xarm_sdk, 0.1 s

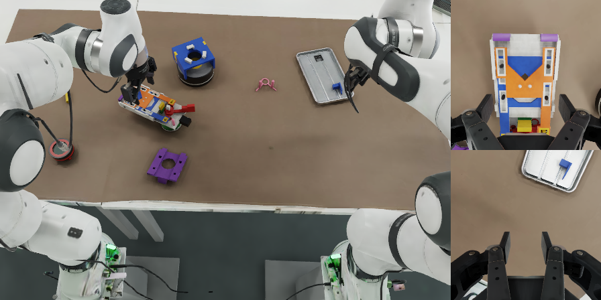R 450 -368 210, 2 1 -100, 57 -82 0, 43. L 466 268 112, 0 0 -100, 91 -42 0, 84. Camera -181 9 1031, 44 0 -90, 3 -100 2
right.set_servo_cartesian([450.2, -368.3, 209.9, 179.8, -1.5, 34.9])
right.set_gripper_position(416)
left.set_servo_cartesian([465.6, 268.4, 111.5, -179.9, 0.2, 65.4])
left.set_gripper_position(813)

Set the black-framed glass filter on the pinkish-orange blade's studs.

right.set_servo_cartesian([493.9, -368.7, 195.6, 179.9, -0.4, 32.1])
right.set_gripper_position(419)
left.set_servo_cartesian([468.4, 269.2, 129.6, -180.0, 0.5, 65.6])
left.set_gripper_position(810)
